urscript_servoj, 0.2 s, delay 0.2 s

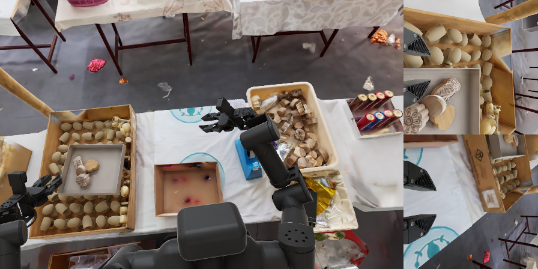R joints -40 -20 25 -104 5 61 68, 551 -9 215, 25 75 -61, 94 -33 -2, 37. L joints 67 55 75 -110 62 47 -25, 333 623 202, 71 -2 -71, -4 -100 -1, 38. Camera 56 3 1185, 41 0 -91, -4 -100 -2
servoj([-0.6981, -0.3527, 0.4423, -1.8189, 0.0797, 1.0688, 1.1842]) # right
rq_move(167) # right
servoj([1.1626, 0.9635, 1.3089, -1.9267, 1.0792, 0.8145, -0.4344]) # left
rq_move(165) # left

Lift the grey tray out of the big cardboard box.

servoj([-0.7493, -0.3571, 0.4355, -1.7678, 0.0732, 1.0535, 1.2037]) # right
rq_move(164) # right
servoj([1.1602, 0.9683, 1.3014, -1.9178, 1.0780, 0.8112, -0.4334]) # left
